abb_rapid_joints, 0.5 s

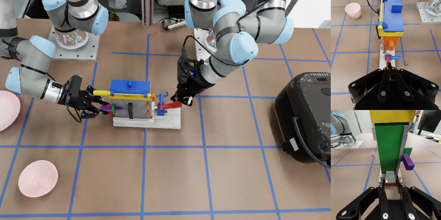R joints 70 -76 137 -126 -38 -121, 414 -161 62, 4 82 -57, 100 -5 0, 37. L joints -90 -90 -123 -58 60 92, 427 103 166, -2 -50 -87, -100 4 0, 0. Camera 826 17 823, -47 7 -88, 2 100 7
T_ROB_R: MoveAbsJ [69.6,-75.8,136.8,-125.8,-38.2,-120.8], vmax, fine, tool0;
T_ROB_R: g_MoveTo 36.6;
T_ROB_L: MoveAbsJ [-90.1,-89.8,-123.0,-57.7,59.9,91.7], vmax, fine, tool0;
T_ROB_L: g_MoveTo 0.0;

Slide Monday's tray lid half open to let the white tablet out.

T_ROB_R: MoveAbsJ [61.4,-77.1,134.6,-114.2,-42.4,-131.8], vmax, fine, tool0;
T_ROB_R: g_MoveTo 0.0;
